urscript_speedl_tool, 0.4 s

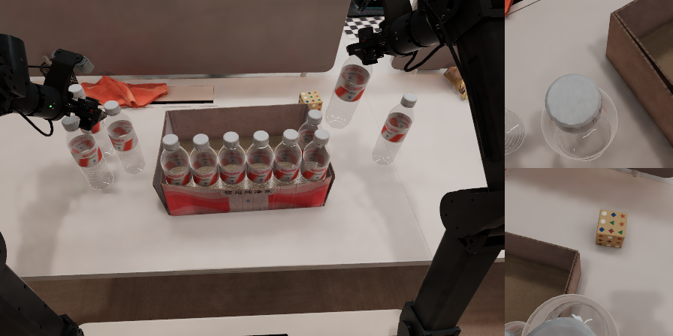R 221 345 580, -26 67 70, 94 0 35, 32. L -331 471 541, 29 72 63, 91 -1 -41, 54. Camera 714, 1 77 64, 100 -1 0

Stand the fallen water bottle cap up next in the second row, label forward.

speedl(in_tool([0.039, -0.202, 0.101, 0.05, 0.08, -0.02]), a=5) # right
rq_move(194) # right
speedl(in_tool([0.000, 0.000, 0.000, 0.00, 0.00, 0.00]), a=5) # left
rq_move(95) # left
